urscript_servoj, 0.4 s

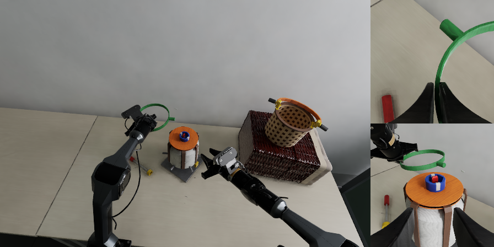R joints 38 75 -46 -17 -9 16, 316 -46 301, 74 62 -26, 64 -77 -1, 38. L joints -14 116 -100 38 55 -75, 516 287 210, 56 40 -72, 68 -73 12, 5. Camera -111 36 962, 66 2 -75, 6 -100 3
servoj([0.6592, 1.3169, -0.8014, -0.2980, -0.1556, 0.2706]) # right
rq_move(157) # right
servoj([-0.2476, 2.0295, -1.7443, 0.6590, 0.9587, -1.3096]) # left
rq_move(242) # left

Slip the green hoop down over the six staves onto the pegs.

servoj([-0.3517, 1.8161, -1.6721, 0.5159, 0.9263, -0.9582]) # left
rq_move(255) # left
